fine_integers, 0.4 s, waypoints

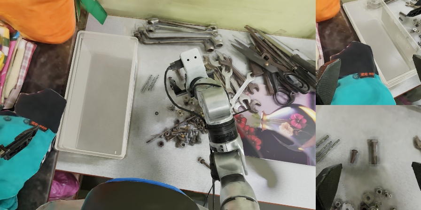R 376 -43 55, 53 30 -80, 48 -88 -1, 82. L 158 279 263, 74 -33 -59, -37 -93 5, 82. Camera 98 -2 722, 26 4 -96, 14 -99 0
37597,-4349,5482,-27427,-7010,-9175,8220,15774,27889,26323,25878,-4717,12901,8220

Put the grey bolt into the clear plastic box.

39838,-2920,1587,-27441,-7052,-9144,2572,15774,27890,26325,25879,-4718,12903,8220
